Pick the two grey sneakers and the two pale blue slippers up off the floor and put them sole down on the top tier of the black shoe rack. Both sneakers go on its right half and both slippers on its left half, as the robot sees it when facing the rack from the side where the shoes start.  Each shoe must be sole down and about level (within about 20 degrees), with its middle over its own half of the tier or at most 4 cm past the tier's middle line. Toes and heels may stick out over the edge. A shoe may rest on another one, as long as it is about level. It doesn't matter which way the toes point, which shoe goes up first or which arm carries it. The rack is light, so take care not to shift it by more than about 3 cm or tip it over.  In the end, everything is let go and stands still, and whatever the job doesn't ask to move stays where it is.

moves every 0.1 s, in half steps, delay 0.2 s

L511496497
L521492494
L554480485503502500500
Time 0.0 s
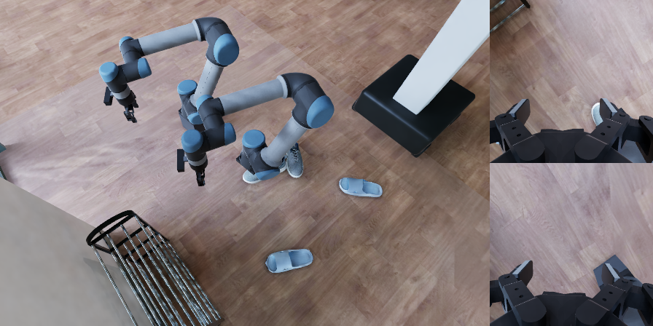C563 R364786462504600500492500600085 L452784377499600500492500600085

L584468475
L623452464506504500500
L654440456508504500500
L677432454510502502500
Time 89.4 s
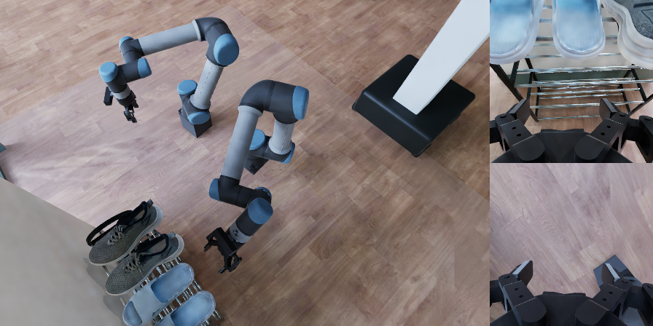C563 R364786462504600500492500600085 L469768285441569457441500580085

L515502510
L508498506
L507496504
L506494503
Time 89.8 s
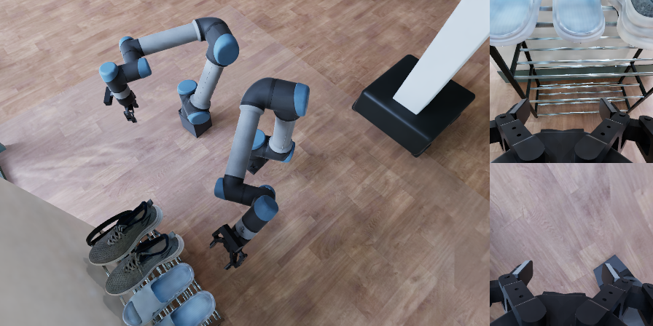C563 R364786462504600500492500600085 L472771287441568456440500580085

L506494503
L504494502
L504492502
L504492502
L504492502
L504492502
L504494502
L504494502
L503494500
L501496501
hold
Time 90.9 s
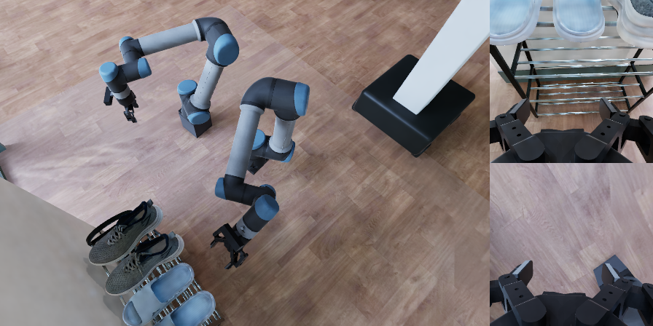C563 R364786462504600500492500600085 L473770288441568456440500580085

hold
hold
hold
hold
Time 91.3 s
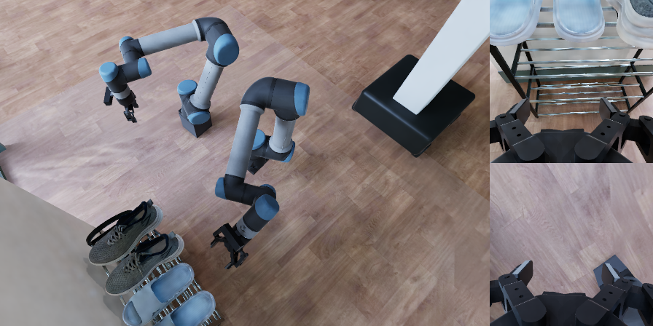C563 R364786462504600500492500600085 L473770288441568456440500580085

hold
hold
hold
hold
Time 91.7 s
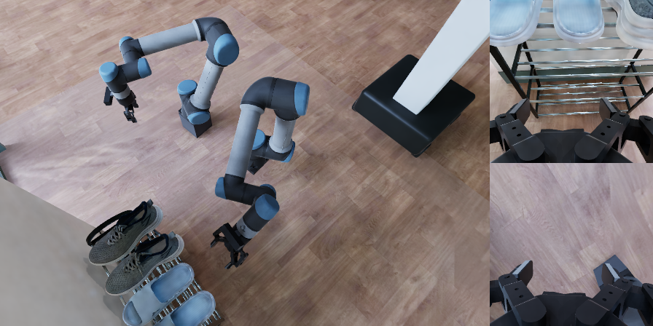C563 R364786462504600500492500600085 L473770288441567456440500580085

hold
hold
hold
hold
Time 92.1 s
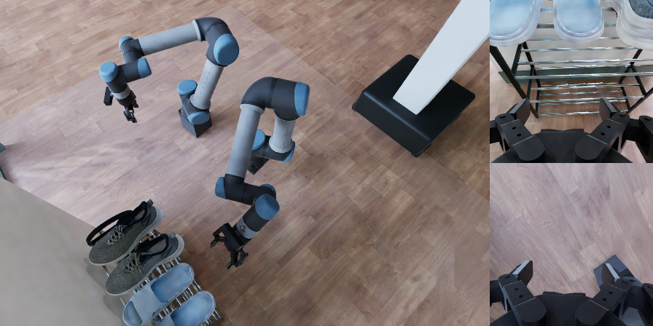C563 R364786462504600500492500600085 L473770288441567456440500580085

done
